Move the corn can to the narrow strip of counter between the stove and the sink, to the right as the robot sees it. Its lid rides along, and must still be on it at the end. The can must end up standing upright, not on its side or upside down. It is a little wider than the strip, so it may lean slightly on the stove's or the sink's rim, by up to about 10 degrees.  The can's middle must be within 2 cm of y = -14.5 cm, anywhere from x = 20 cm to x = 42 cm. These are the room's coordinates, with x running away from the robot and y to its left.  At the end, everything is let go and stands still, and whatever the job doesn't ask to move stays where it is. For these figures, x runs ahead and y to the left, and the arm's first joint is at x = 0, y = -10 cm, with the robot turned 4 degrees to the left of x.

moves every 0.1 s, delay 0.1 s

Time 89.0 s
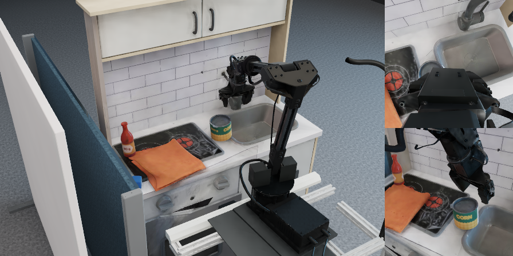C534 R533661522497590544402505482047

R500498500
hold
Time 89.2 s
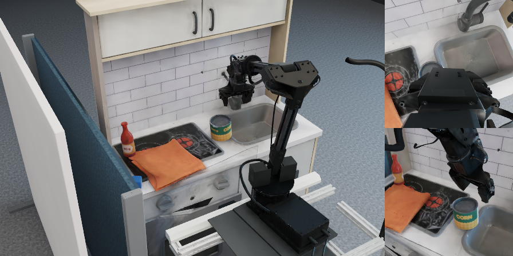C534 R533660522496590544402505482047

hold
hold
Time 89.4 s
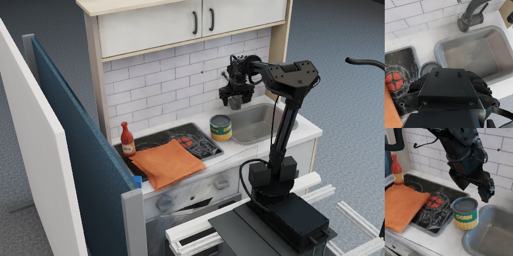C534 R533660522496590544402505482047

hold
hold
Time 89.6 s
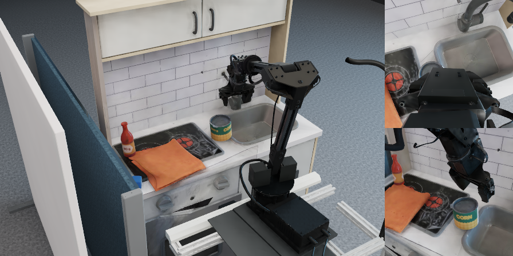C534 R533660522496590544402505483047

hold
hold
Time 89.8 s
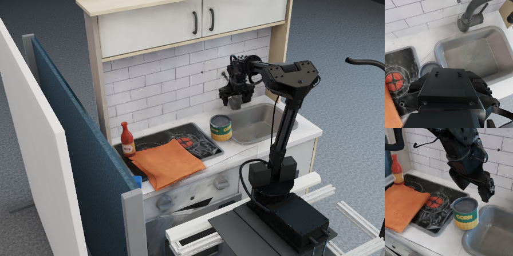C534 R533660522496589544402505483047

hold
hold
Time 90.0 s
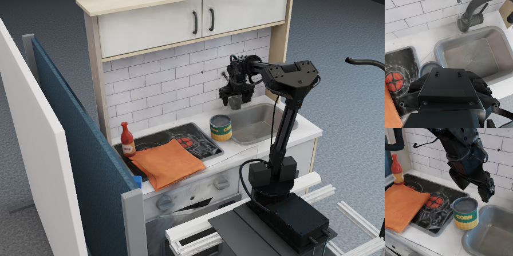C534 R533660522496589544402505483047

hold
hold
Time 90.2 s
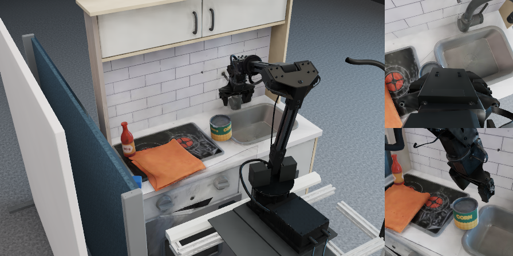C534 R533660522496589544402505483047

hold
hold
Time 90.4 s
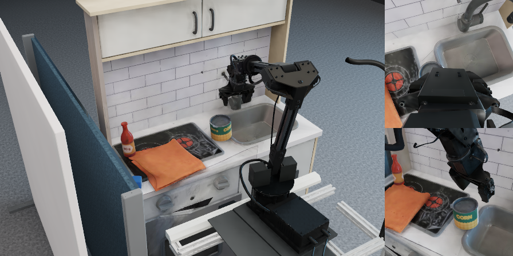C534 R533660522496589544402505482047

done
